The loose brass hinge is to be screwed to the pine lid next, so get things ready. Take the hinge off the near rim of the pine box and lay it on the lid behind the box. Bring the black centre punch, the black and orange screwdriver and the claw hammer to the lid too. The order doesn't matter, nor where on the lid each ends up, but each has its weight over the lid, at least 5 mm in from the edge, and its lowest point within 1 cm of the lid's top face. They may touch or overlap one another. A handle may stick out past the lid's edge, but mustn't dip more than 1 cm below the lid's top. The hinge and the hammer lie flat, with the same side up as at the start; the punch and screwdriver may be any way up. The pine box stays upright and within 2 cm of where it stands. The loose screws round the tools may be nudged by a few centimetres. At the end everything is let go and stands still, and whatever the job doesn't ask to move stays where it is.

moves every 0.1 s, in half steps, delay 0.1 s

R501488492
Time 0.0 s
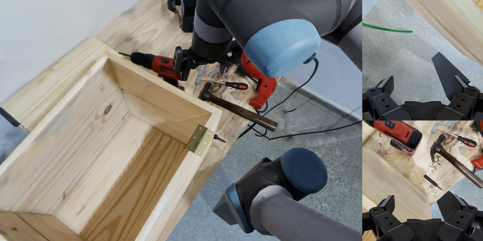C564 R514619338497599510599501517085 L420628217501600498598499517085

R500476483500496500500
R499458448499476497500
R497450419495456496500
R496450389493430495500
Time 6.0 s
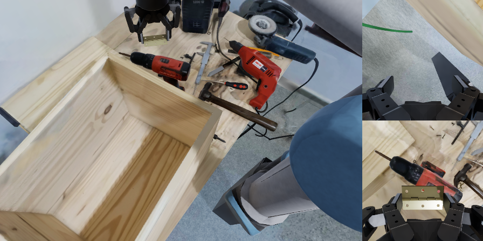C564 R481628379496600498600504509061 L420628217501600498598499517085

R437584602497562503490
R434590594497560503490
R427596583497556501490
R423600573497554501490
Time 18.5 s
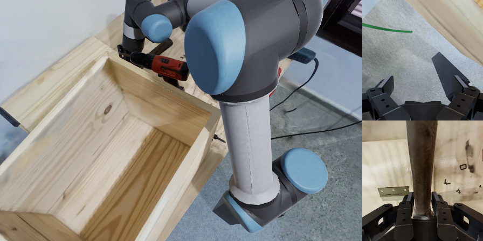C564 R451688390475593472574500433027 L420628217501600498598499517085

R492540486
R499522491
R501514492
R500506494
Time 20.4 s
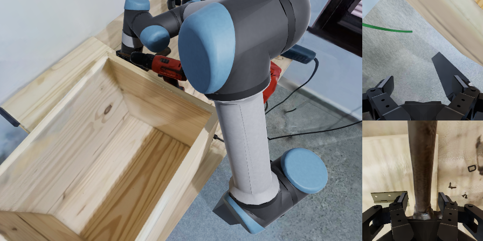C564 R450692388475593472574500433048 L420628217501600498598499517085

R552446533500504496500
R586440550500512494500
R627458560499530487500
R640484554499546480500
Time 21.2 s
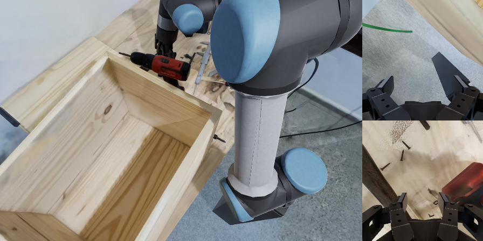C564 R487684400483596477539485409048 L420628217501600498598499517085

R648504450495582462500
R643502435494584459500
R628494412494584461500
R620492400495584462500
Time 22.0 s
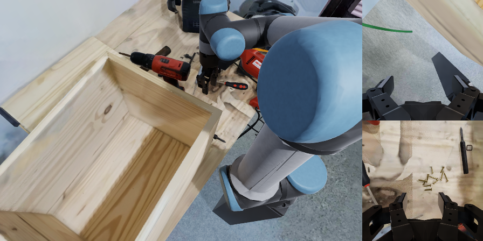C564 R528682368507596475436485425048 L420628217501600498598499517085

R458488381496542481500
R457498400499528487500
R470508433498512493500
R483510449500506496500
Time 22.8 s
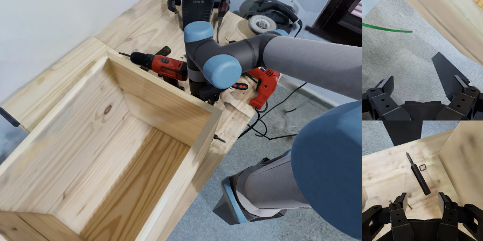C564 R521681343512595470416493445048 L420628217501600498598499517085

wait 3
R502516494502500501489
R504528491502500501489
R505556481500500500490
R507576475
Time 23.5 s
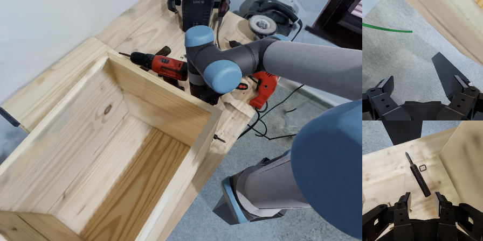C564 R521686342511595471416493445037 L420628217501600498598499517085

R507578475
R506566479
R503544486
R504532489
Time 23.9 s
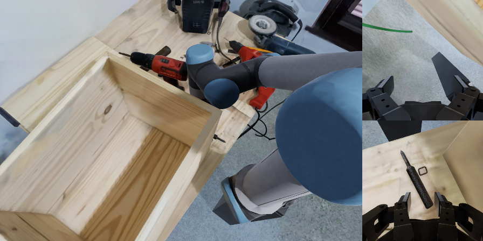C564 R522698338512595471416493445037 L420628217501600498598499517085

R502514494
R501506496
hold
hold
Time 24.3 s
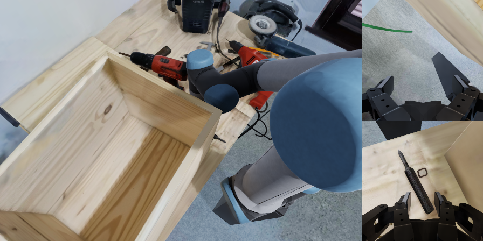C564 R523700337512595471416493445037 L420628217501600498598499517085

R500502500500500500463
R500502500500500500463
R500502500500500500465
R500500500500500500481
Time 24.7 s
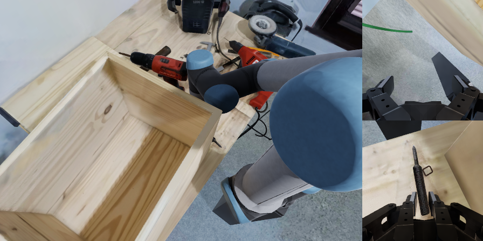C564 R523700337512595471416493445014 L420628217501600498598499517085

R500500500500500500486
R500500500500500500486
R500484500500500500486
R500468500
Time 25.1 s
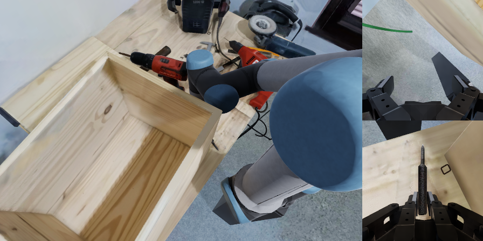C564 R523700337512595471416493445014 L420628217501600498598499517085

R500434500
R499410502
R499414504
R498436506
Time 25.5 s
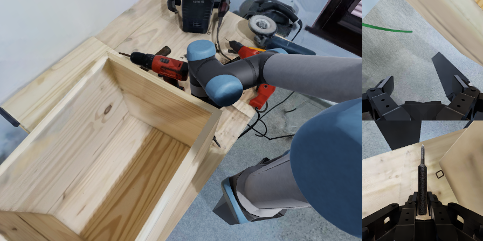C564 R523688337512595470416493445014 L420628217501600498598499517085

R499470504
R499486504
R499498504
R499498504
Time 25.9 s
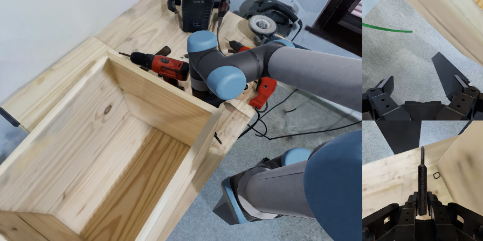C564 R523682337512595471416493445014 L420628217501600498598499517085

R499498504
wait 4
R505492519500502500490
R511486538498504499490
R532488579497524497490
R549494607494540493490
R555498635493562491490
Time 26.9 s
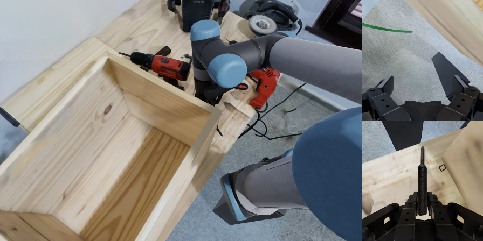C564 R526680346510594469412494453014 L420628217501600498598499517085

R547498640491568490490
R519494646490580488490
R497490647490586488490
R461484641488594487490
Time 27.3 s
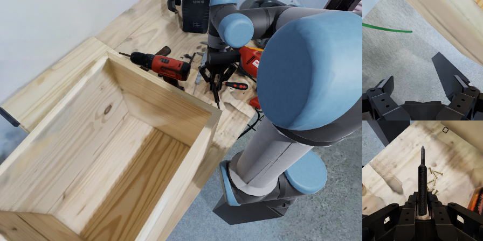C564 R532679373500592462400499496014 L420628217501600498598499517085

R439482631488596487490
R407482612486600486490
R391484599487600484490
R371490574487600484490
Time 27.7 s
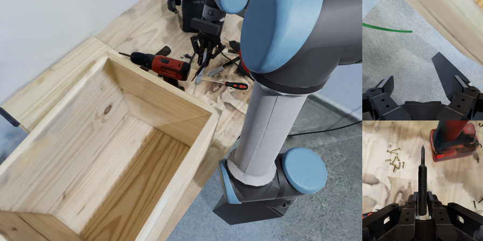C564 R517675398481590461422510561014 L420628217501600498598499517085

R361494560489598485490
R351502537488596487490
R349504525488592487490
R347512507488586487490
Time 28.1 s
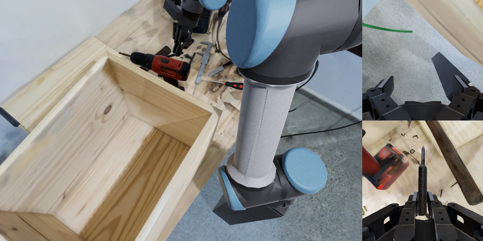C564 R490674407468590470473521594014 L420628217501600498598499517085

R347518501490580488490
R348530489491570490490
R349536485493562491490
R365550478494540493490
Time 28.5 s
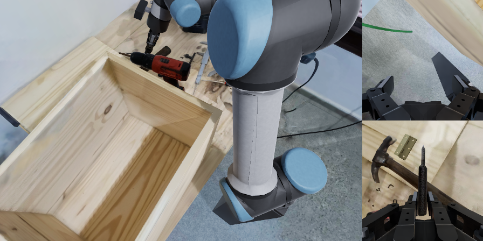C564 R462678406463591482520526594014 L420628217501600498598499517085

R378560479495524496490
R415566480498508499490
R442564484
R474552490
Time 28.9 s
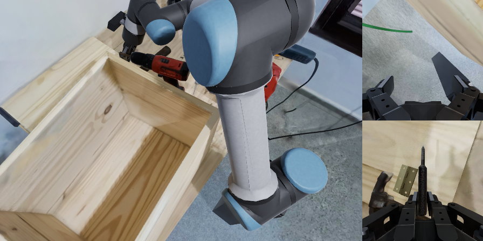C564 R445688403462591485530527592014 L420628217501600498598499517085

R487542491
R498522495
R500514496
R501508496
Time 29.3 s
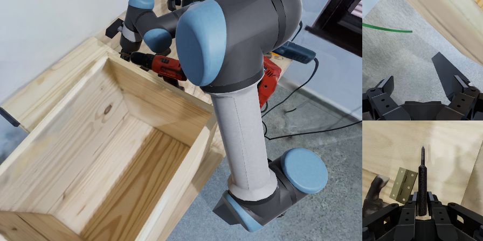C564 R443692403462591485530527592014 L420628217501600498598499517085

R501508496
R501506496
R501506496
R501506498
R501504498
R501504498
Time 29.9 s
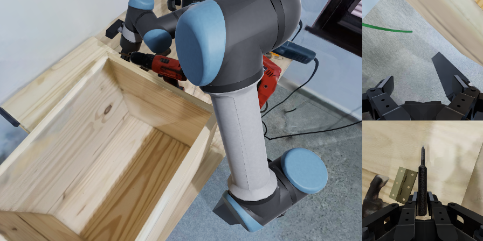C564 R443693402462591485530527591014 L420628217501600498598499517085

hold
hold
hold
R500500500498500499514
R500500500498500499512
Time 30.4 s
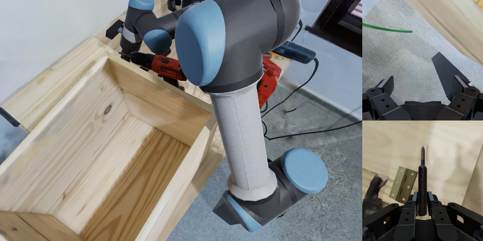C564 R443693402462591485530528591014 L420628217501600498598499517085

R500498500500500500512
hold
R505480504
R512462507
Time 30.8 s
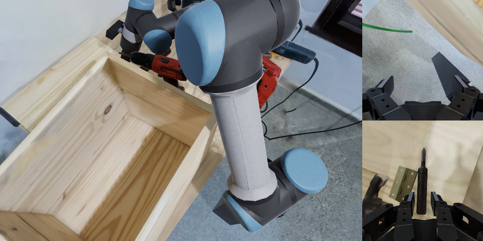C564 R443693402462591485530528591026 L420628217501600498598499517085

R548436510502490501500
R580422514504482500500
R616426510513452501500
R630444507519428501500
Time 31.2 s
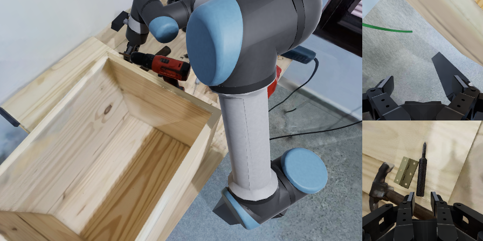C564 R456681403465592482519526595026 L420628217501600498598499517085

R633466500523406502500
R625474499523404502500
R613484496523404502500
R608486497523404502500
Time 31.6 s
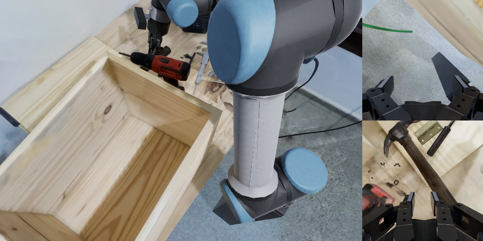C564 R476677403475594477467514593026 L420628217501600498598499517085

R604490493523404500500
R602492492525404501500
R599494487525404501500
R596494485523404502500
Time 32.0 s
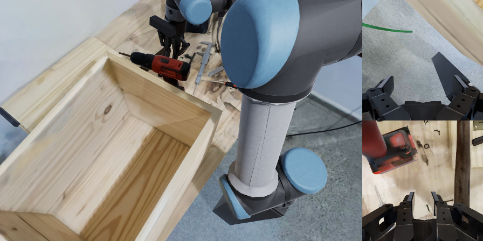C564 R496676401489598481414500552026 L420628217501600498598499517085

R593496480523404500500
R592498478523406500500
R595498477525404501500
R594498478523404502500
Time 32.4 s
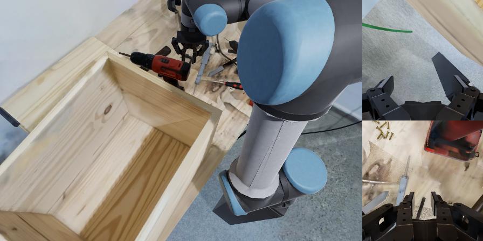C564 R511676398496599490400496500026 L420628217501600498598499517085

R598498480523404500500
R599500478523404500500
R606500476523404500500
R611502474523404500500
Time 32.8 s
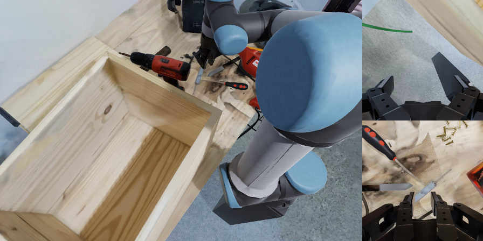C564 R531677393497600504424501435026 L420628217501600498598499517085

R618506471523408500500
R624508468523410502500
R610512470516434502500
R596514475513454501500
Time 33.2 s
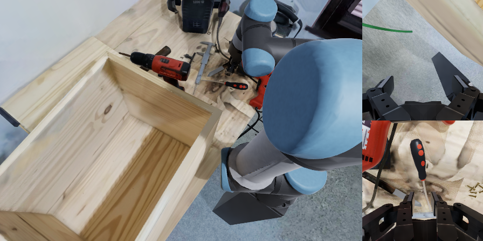C564 R552678387490598515470511405026 L420628217501600498598499517085

R564516480506480500500
R544514485503492499500
R518508492
R510502497
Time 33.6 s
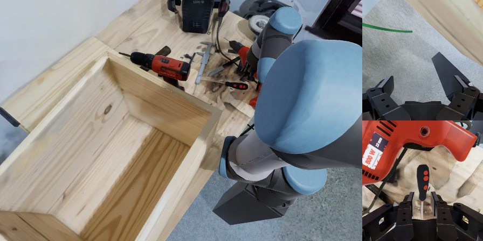C564 R561681384489598516479513403026 L420628217501600498598499517085

hold
hold
R504512501500500500518
R508526501500502500518
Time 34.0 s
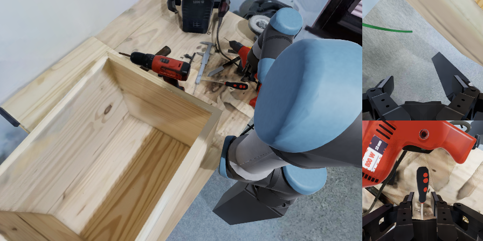C564 R561681384490598516478514403027 L420628217501600498598499517085

R514556503500502500517
R516574504
R510576506
R503564508499502502500
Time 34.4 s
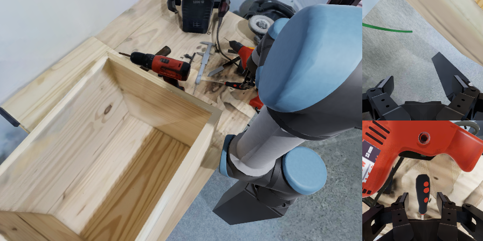C564 R563693385490598516478514404044 L420628217501600498598499517085

R500544506
R499530504
R500514500
R498506499
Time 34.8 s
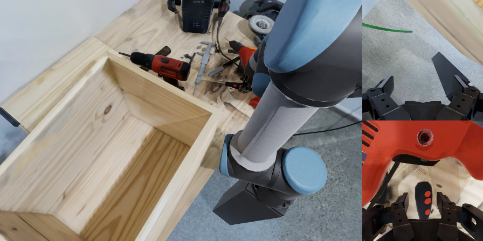C564 R563699386489598516477513404044 L420628217501600498598499517085

hold
hold
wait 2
R500500500500500500460
R500500500500500500460
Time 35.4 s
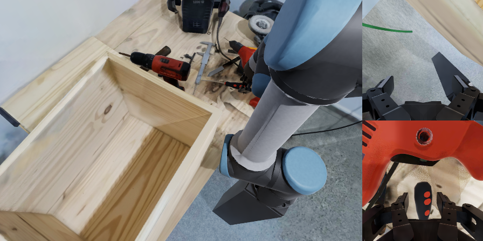C564 R563699386489598516477513404042 L420628217501600498598499517085

R500500500500500500460
R500500500500500500474
R500500500500500500478
R500500500500500500478
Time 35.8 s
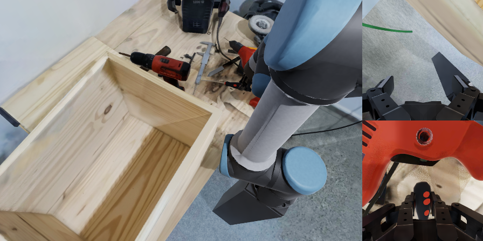C564 R563699386489598516477513404022 L420628217501600498598499517085

R500484500500500500478
R501468498
R500432500
R501410503
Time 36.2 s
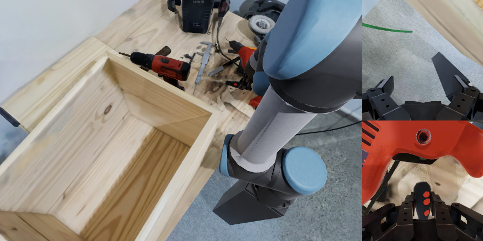C564 R563696385489598516477513404022 L420628217501600498598499517085

R502414505
R502436505
R503468503
R502484505
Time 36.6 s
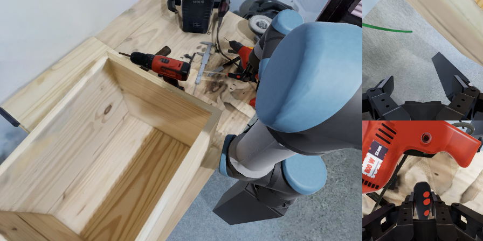C564 R563683385489598516477513404022 L420628217501600498598499517085

R501496503
R501496503
R501496503
R501496503
hold
R485490511
R466484521
R421482534
